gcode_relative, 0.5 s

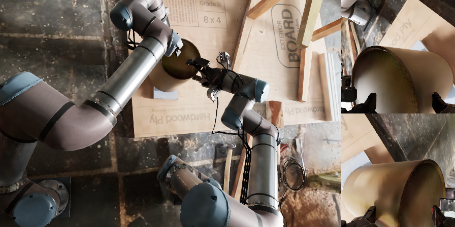R 503 -253 244, 47 55 -69, 45 52 72, 88. L 574 -168 241, -41 -49 -77, 49 59 -64, 88. Camera 189 101 1136, 14 -28 -95, -4 -96 28

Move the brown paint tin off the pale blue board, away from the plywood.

T1 G91 G1 X0.4 Y-0.8 Z10.2
T2 G91 G1 X-0.1 Y-0.2 Z11.7 A0.0 B0.0 C0.0 S87.3
